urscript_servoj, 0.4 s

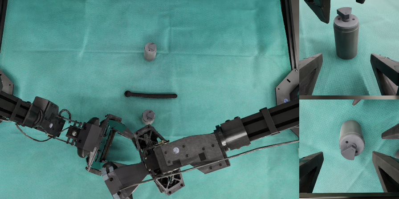R joints 20 27 -8 0 69 -11, -160 -17 78, -1 4 -100, 87 50 1, 61. L joints -18 28 51 0 -65 0, -143 38 36, -31 -92 -24, -95 32 1, 60. Camera -167 30 794, 22 -5 -98, 1 -100 5
servoj([0.3473, 0.4652, -0.1339, 0.0026, 1.1964, -0.1854]) # right
rq_move(47) # right
servoj([-0.3193, 0.4877, 0.8877, -0.0084, -1.1326, -0.0038]) # left
rq_move(51) # left

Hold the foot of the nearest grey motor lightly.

servoj([0.3392, 0.4965, -0.1812, 0.0078, 1.2071, -0.1951]) # right
rq_move(50) # right
servoj([-0.3172, 0.5715, 0.7245, -0.0088, -1.0632, 0.0041]) # left
rq_move(74) # left
